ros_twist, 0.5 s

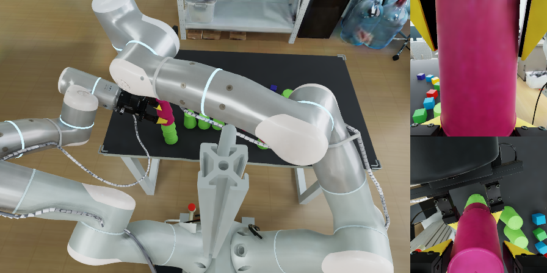R 452 239 266, -5 -11 -99, 94 -33 -1, 48. L 453 240 185, -10 -94 -33, -99 10 1, 53. Camera -90 49 962, 50 3 -86, 6 -100 0

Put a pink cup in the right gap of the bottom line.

right_twist: {linear: {x: 0.000, y: 0.000, z: 0.057}, angular: {x: -0.01, y: 0.00, z: 0.00}}
right_gripper: {position: 0.040}
left_twist: {linear: {x: -0.001, y: 0.000, z: -0.001}, angular: {x: 0.00, y: 0.00, z: 0.00}}
left_gripper: {position: 0.048}
